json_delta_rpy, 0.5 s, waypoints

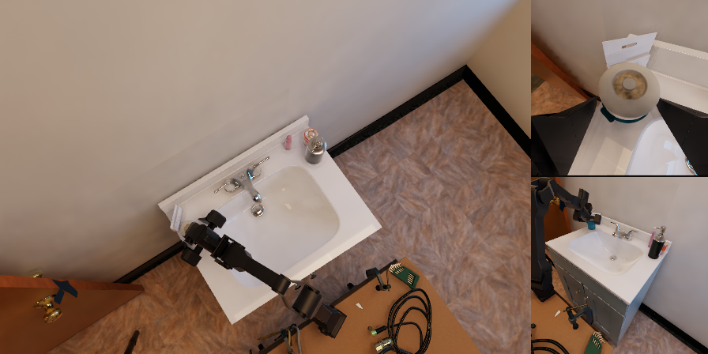R 495 233 52, 66 32 -68, 43 -90 -1, 86. Camera 195 135 1475, 22 -14 -96, -54 -84 0

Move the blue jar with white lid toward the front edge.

{"arm": {"position": {"x": 6.5, "y": 2.9, "z": -11.0}, "grip": 0.54}}
